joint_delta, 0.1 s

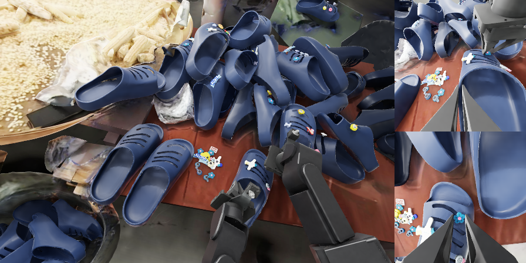R joints -47 13 23 -51 -30 -38 76, 605 -282 68, 25 -4 -97, -49 -87 -9, 22. L joints 35 6 -57 60 17 18 -24, 553 -149 76, 80 -43 -42, -54 -82 -18, 6. Camera 407 60 645, 50 -17 -85, -13 -98 12

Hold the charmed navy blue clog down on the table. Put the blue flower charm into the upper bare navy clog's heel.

R494512522473493481521478 L500500501499502502495494
